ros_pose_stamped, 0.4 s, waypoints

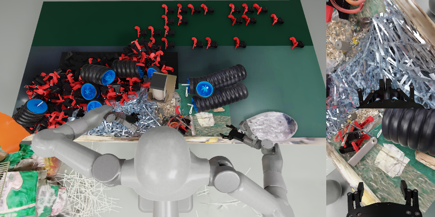R 244 -386 131, 48 68 -56, 75 -65 -15, 71. L 326 197 78, 10 -57 -82, -79 45 -41, 5. Camera 31 0 1281, 30 2 -95, 1 -100 -1
right_pose: {position: {x: 0.2436, y: -0.3856, z: 0.1308}, orientation: {x: -0.816, y: -0.336, z: -0.397, w: 0.253}}
right_gripper: {position: 0.0706}
left_pose: {position: {x: 0.3256, y: 0.1966, z: 0.0781}, orientation: {x: 0.437, y: -0.847, z: 0.289, w: 0.092}}
left_gripper: {position: 0.0052}

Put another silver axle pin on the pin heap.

right_pose: {position: {x: 0.2436, y: -0.3855, z: 0.1311}, orientation: {x: -0.816, y: -0.336, z: -0.396, w: 0.253}}
left_pose: {position: {x: 0.3247, y: 0.1962, z: 0.0748}, orientation: {x: 0.435, y: -0.848, z: 0.288, w: 0.092}}
left_gripper: {position: 0.0212}
